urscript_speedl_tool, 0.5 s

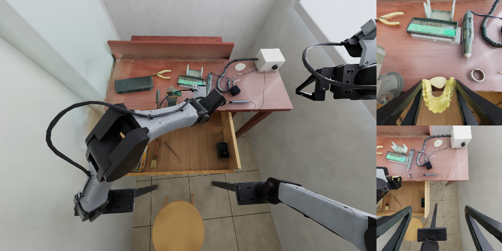R 355 256 215, 0 88 48, 100 -2 3, 98. L 55 537 341, -4 71 70, 100 2 4, 60. Camera 574, 3 92 39, 100 -3 0

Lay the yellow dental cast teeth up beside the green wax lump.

speedl(in_tool([0.000, 0.000, 0.000, 0.00, 0.00, 0.00]), a=5) # right
rq_move(0) # right
speedl(in_tool([-0.013, 0.003, 0.057, 0.00, -0.01, 0.00]), a=5) # left
rq_move(129) # left
